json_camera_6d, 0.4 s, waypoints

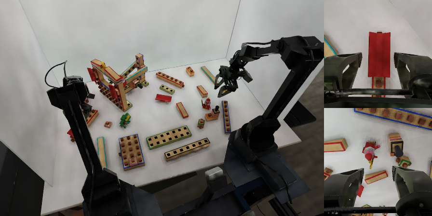R 282 -83 947, -26 63 73, 8 77 -63, 50. L -418 72 915, -17 91 38, -93 -27 24, 56. Camera 828, -1 -65 -76
{"right": {"position": [0.282, -0.083, 0.947], "rotation": [0.961, 0.111, 0.252, 0.076, 0.771, -0.632], "gripper": 0.050}, "left": {"position": [-0.418, 0.072, 0.915], "rotation": [-0.319, 0.318, -0.893, -0.933, -0.272, 0.237], "gripper": 0.056}}

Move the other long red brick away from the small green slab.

{"right": {"position": [0.180, -0.172, 1.058], "rotation": [0.899, 0.418, 0.130, -0.281, 0.778, -0.562], "gripper": 0.051}, "left": {"position": [-0.412, 0.019, 0.880], "rotation": [-0.328, 0.325, -0.887, -0.928, -0.287, 0.238], "gripper": 0.056}}
